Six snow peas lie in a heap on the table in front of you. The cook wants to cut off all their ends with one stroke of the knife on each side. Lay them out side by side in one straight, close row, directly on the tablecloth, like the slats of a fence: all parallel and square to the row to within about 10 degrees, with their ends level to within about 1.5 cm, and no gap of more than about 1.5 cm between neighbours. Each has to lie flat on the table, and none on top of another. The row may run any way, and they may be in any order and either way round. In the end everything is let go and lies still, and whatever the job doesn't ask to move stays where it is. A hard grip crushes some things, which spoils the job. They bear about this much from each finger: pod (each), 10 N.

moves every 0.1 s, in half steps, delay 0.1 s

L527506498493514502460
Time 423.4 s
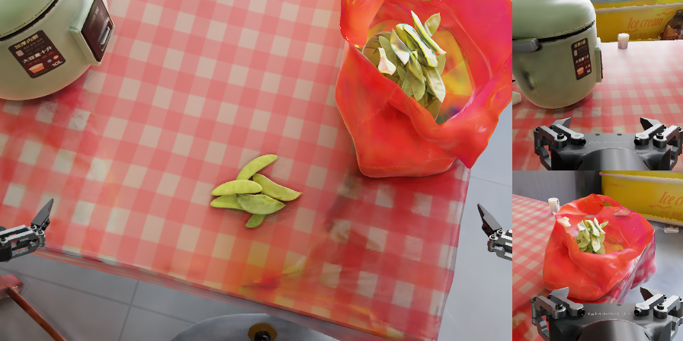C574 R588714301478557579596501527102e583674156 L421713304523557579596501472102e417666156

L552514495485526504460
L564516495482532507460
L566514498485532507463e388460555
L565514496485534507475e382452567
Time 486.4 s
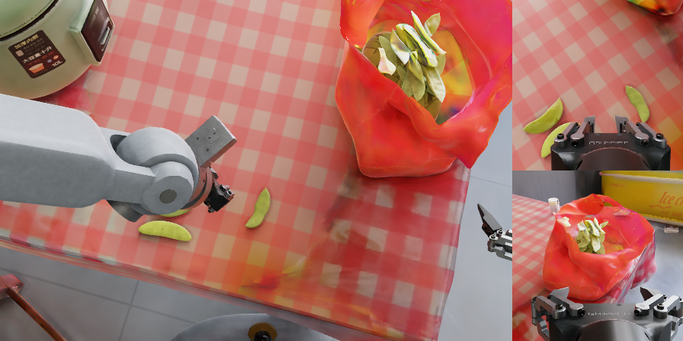C574 R588714301478557579596501527102e583674156 L490745310522596519567500425031e401617297

L528502463500468500500
L529504464500470500500
L524504467499474499500e544514523
L522502477500480497500e543502522
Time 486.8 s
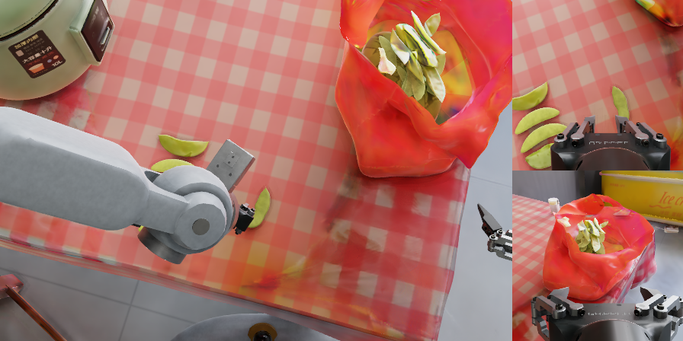C574 R588714301478557579596501527102e583674156 L495746303517596523582500443031e409621302

L508502489501490501500
L507502490500492500500
L508502489500488500500
L510504487500488500500e537490514
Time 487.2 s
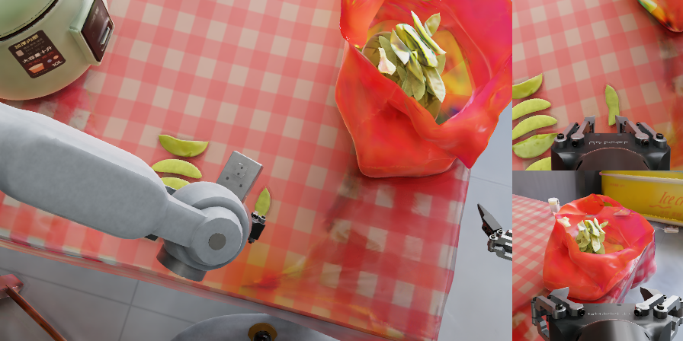C574 R588714301478557579596501527102e583674156 L497747300514596525588500452031e415622305

L511504489500490500500e541482515
L507502493500492500500
L506502494500490500500
L506502494501492499500e527492509
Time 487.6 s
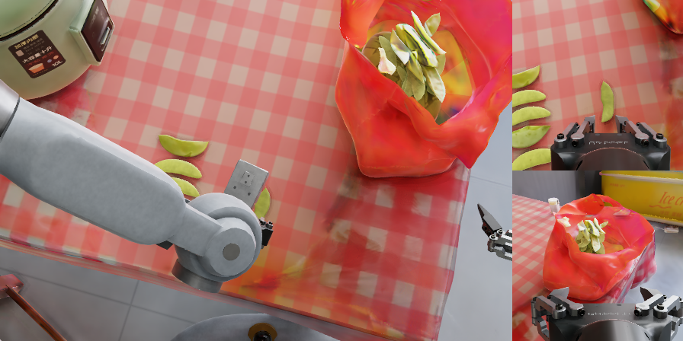C574 R588714301478557579596501527102e583674156 L499747298512596526591500458031e421621307

L506502497e523488508
hold
hold
hold
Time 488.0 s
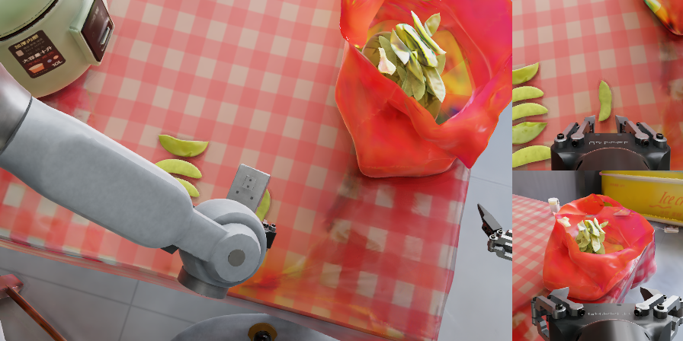C574 R588714301478557579596501527102e583674156 L500748297512596527592499460031e424621308

L506506517500502500500
L513512530500506500500
L513512535
L509514525e523494505
L507518515e524496507
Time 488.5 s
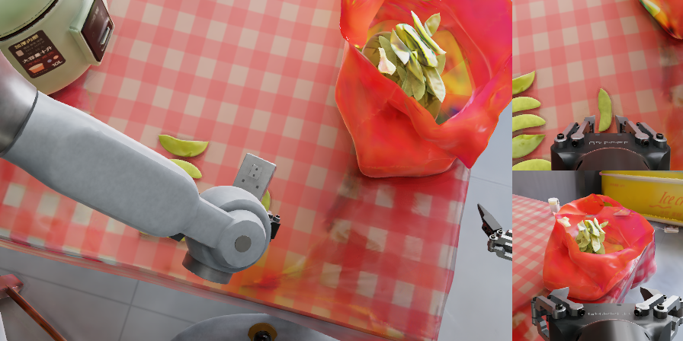C574 R588714301478557579596501527102e583674156 L502750301513596526591499458031e425621309

L502518513
L500514511
L502512510
L503512508
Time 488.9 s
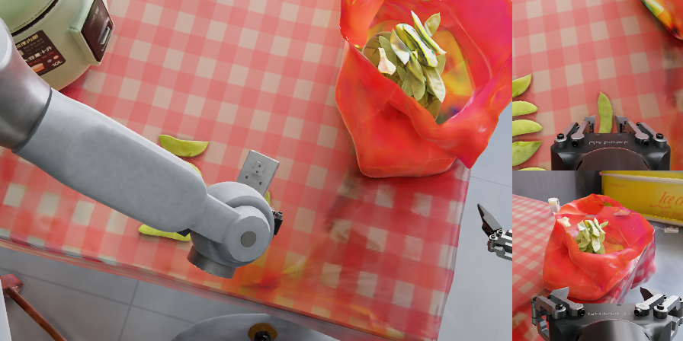C574 R588714301478557579596501527102e583674156 L503752303513596526591499458031e428621310

L502510507
L500510503
L500510503e514498503
L500508500e514496503
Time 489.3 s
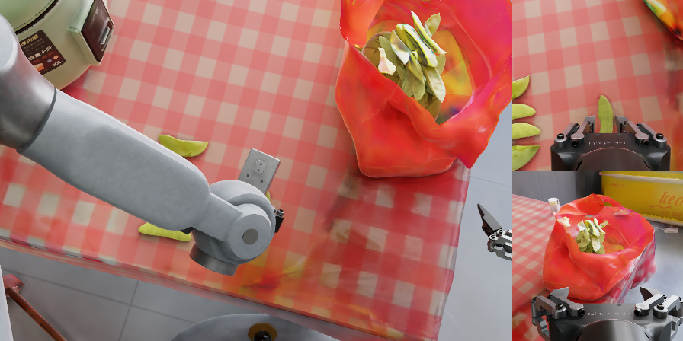C574 R588714301478557579596501527102e583674156 L503754304513596526591499458031e429622310

L499502504
L499500504
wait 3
L500500503501500501495
L500500503501500501495
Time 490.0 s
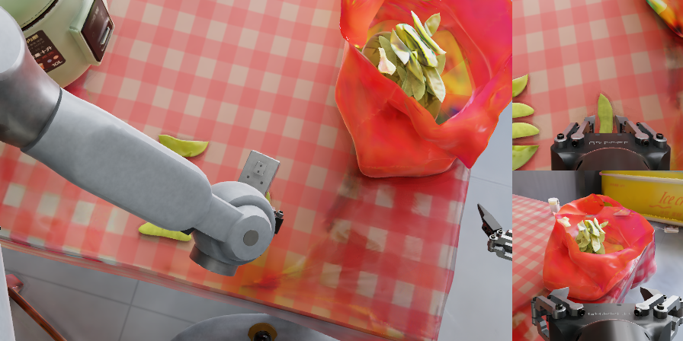C574 R588714301478557579596501527102e583674156 L503755304513596526591499458030e430621310

L500500500500500500495
L499500501500500500495
L500500500500500500495
L500500500500502500495
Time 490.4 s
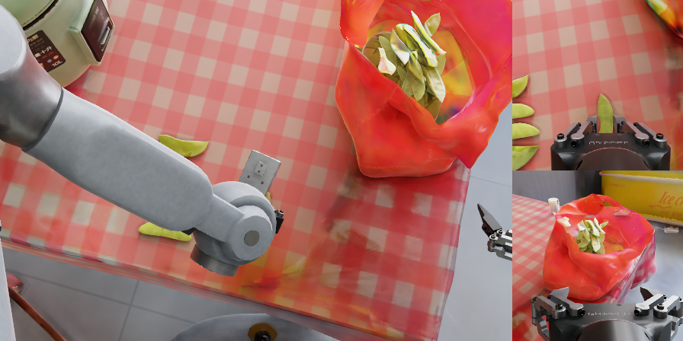C574 R588714301478557579596501527102e583674156 L503755304513596527591500458024e431621310

L500500500500502500495
hold
hold
hold
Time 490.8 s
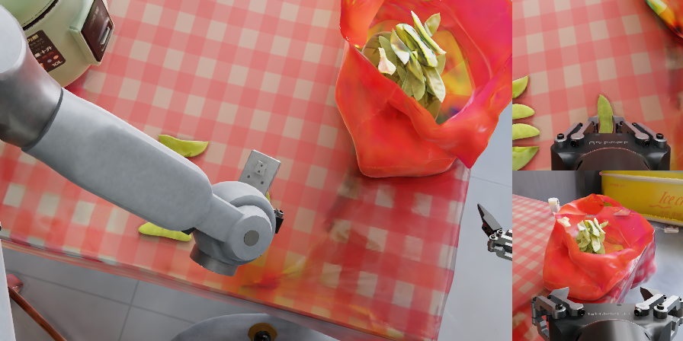C574 R588714301478557579596501527102e583674156 L503755304513596527590500457021e430620310

L493480507500506500508
L486460514500510500500
L479460524500524500500
L475470526500536500500
L465478533500536500500
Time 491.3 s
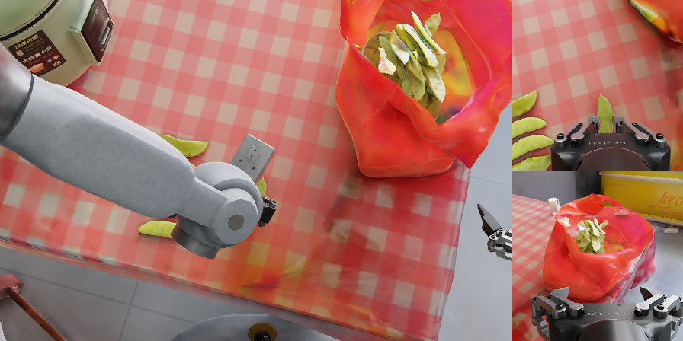C574 R588714301478557579596501527102e583674156 L501749308517596525584499445021e425612308

L467482534500536500500
L464488540500536503500
L464490543501536501500e464472479
L462492544501536501500e464480479
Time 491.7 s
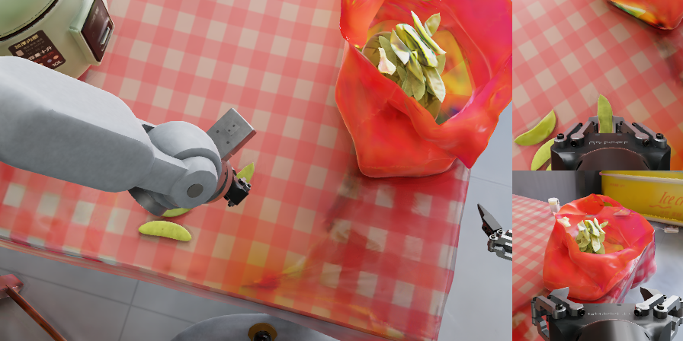C574 R588714301478557579596501527102e583674156 L494745314523596518565499424021e419603304

L461496543500536500500
L464496546500536500500
L458498546501534501500
L460500547501536501500
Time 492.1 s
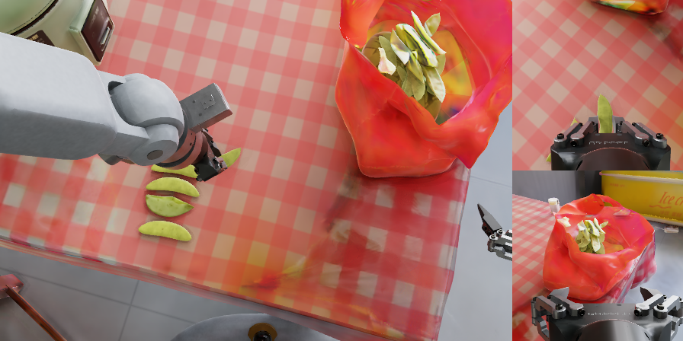C574 R588714301478557579596501527102e583674156 L487744322527596511540499408021e414599301

L463502547501536501500
L464504549501536501500
L465506547501536499500
L476504533503520500500
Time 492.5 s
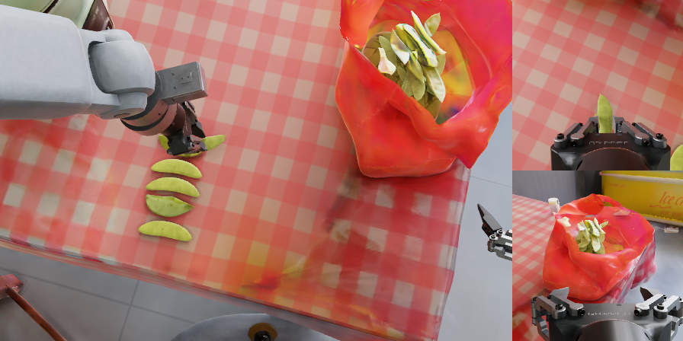C574 R588714301478557579596501527102e583674156 L480745329529596503513499401021e416597301

L479508527501516501500
L485512521500524500500
L478512529500522500500
L488506519500512500500
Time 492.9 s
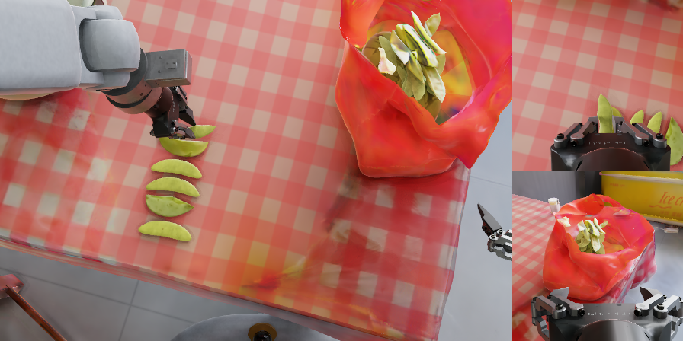C574 R588714301478557579596501527102e583674156 L476746335529596498497499400021e418598302

L492508514501510501500
L496512507500512500500
L493514507500512500500e500516506
L493512507500510500500
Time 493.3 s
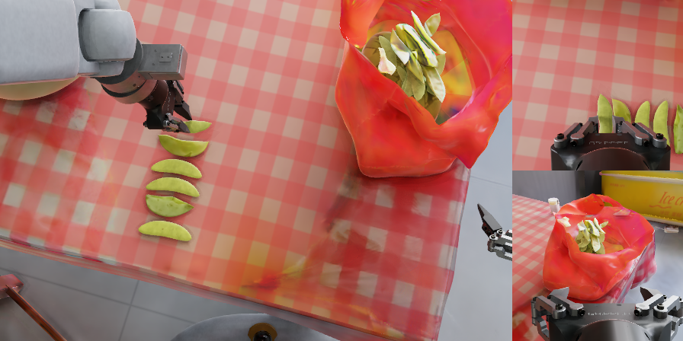C574 R588714301478557579596501527102e583674156 L473748337529596496488500401021e419599303

L499508507499510499500
L497508509500510500500
L496510510501510499500
L499508504
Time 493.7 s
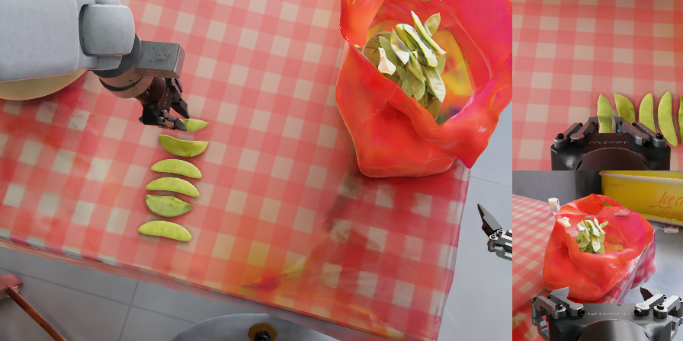C574 R588714301478557579596501527102e583674156 L472750339529596494481500402021e420601304

L499504501
hold
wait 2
L501508499
L503518497
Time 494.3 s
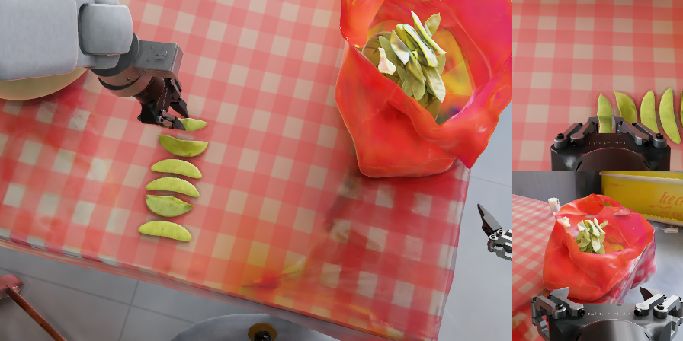C574 R588714301478557579596501527102e583674156 L472751339529596494479500402021e420603304

L501520499
L501516501
L501508504
L500504503
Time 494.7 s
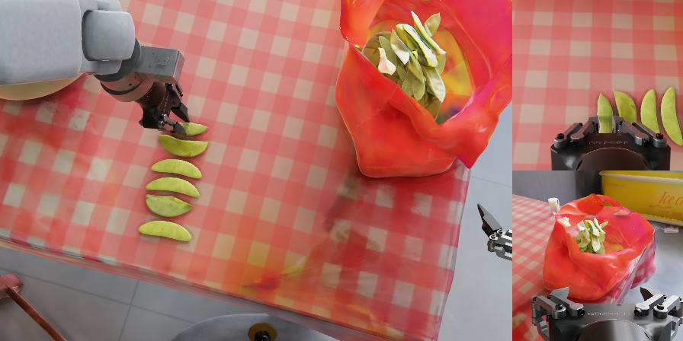C574 R588714301478557579596501527102e583674156 L472754338529596493479499402021e421605305

L501502504501502501514
L501502501501502501506
hold
hold
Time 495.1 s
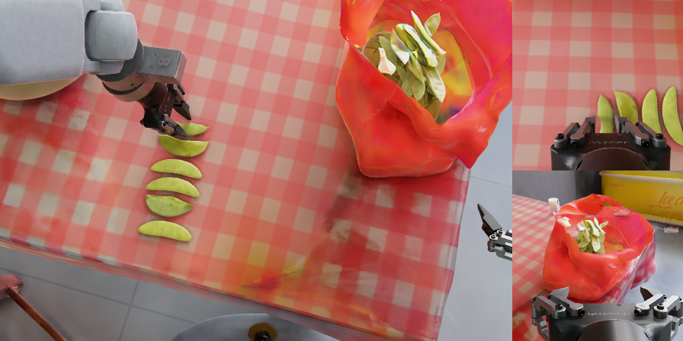C574 R588714301478557579596501527102e583674156 L472755339528596493478500402029e422605305

hold
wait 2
L500484500
L500470500
L479438499
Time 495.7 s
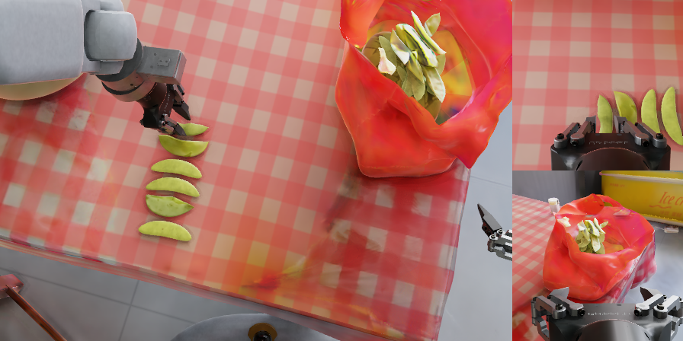C574 R588714301478557579596501527102e583674156 L472753339528596494478500402028e420603304

L456416494
L435412493e436440449
L429420487e433450443
L459456491
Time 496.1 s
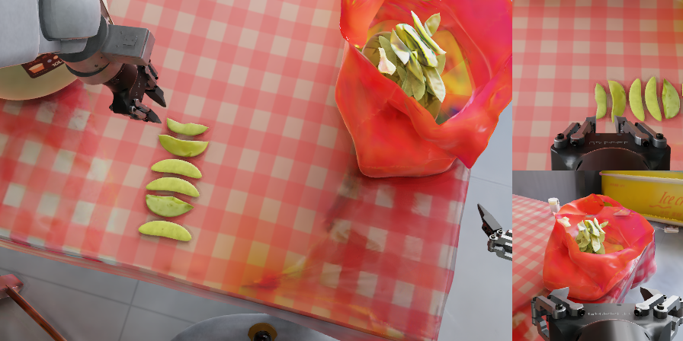C574 R588714301478557579596501527102e583674156 L462737338528596494478500402028e413593298

L493486496
L506500494
L503498497
hold
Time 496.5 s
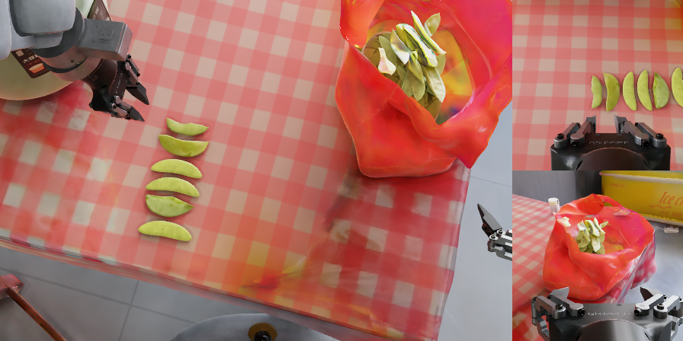C574 R588714301478557579596501527102e583674156 L458734337528596494479500402028e408590294

hold
hold
hold
hold
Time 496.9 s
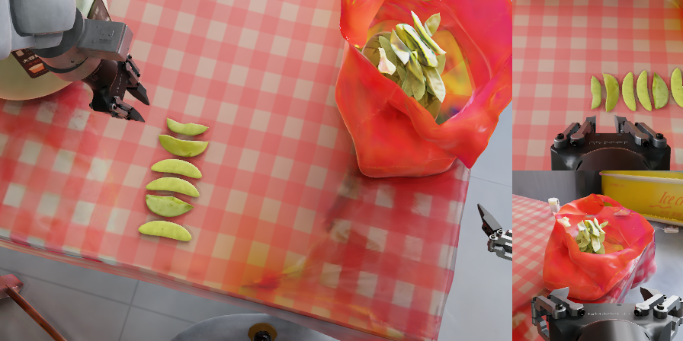C574 R588714301478557579596501527102e583674156 L458734337528596493478500402028e408590294

hold
hold
hold
hold
